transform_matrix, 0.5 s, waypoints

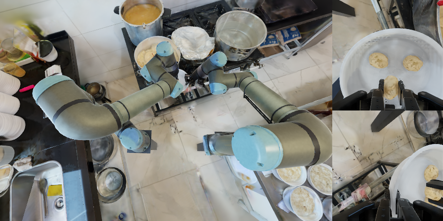R 388 -23 140, 7 39 -92, 14 91 40, 9. L 393 52 163, 0 -24 -97, 100 -7 2, 24. Camera -69 90 986, 29 3 -96, 3 -100 -3
right matrix: -0.987 0.143 0.067 0.388 0.158 0.907 0.391 -0.023 -0.004 0.397 -0.918 0.140; gripper: 0.009
left matrix: 0.067 0.998 0.001 0.393 0.968 -0.065 -0.241 0.052 -0.241 0.018 -0.970 0.163; gripper: 0.024

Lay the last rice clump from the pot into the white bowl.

right matrix: -0.987 0.144 0.067 0.389 0.158 0.906 0.391 -0.023 -0.004 0.397 -0.918 0.140
left matrix: 0.057 0.998 -0.002 0.393 0.968 -0.056 -0.243 0.052 -0.243 0.012 -0.970 0.147
